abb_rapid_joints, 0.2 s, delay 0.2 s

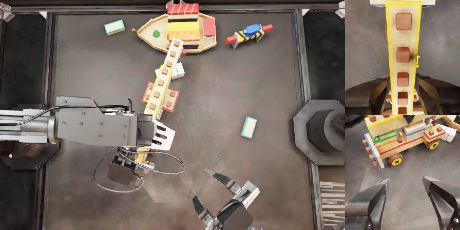R joints 42 12 16 -63 73 112, -123 -50 178, 60 61 -53, 71 -70 0, 50. L joints -3 8 5 8 78 106, 16 80 157, 8 -2 -100, 33 94 1, 31. Camera -29 15 697, 13 0 -99, -1 -100 0
T_ROB_R: MoveAbsJ [42.1,12.2,15.6,-63.0,72.7,111.9], vmax, fine, tool0;
T_ROB_R: g_MoveTo 49.6;
T_ROB_L: MoveAbsJ [-3.1,7.8,5.1,7.6,78.5,105.8], vmax, fine, tool0;
T_ROB_L: g_MoveTo 31.1;

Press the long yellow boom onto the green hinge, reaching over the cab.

T_ROB_R: MoveAbsJ [38.6,-1.8,27.8,-53.9,57.4,109.8], vmax, fine, tool0;
T_ROB_R: g_MoveTo 50.6;
T_ROB_L: MoveAbsJ [-9.0,6.5,7.2,6.7,79.8,100.5], vmax, fine, tool0;
T_ROB_L: g_MoveTo 0.0;
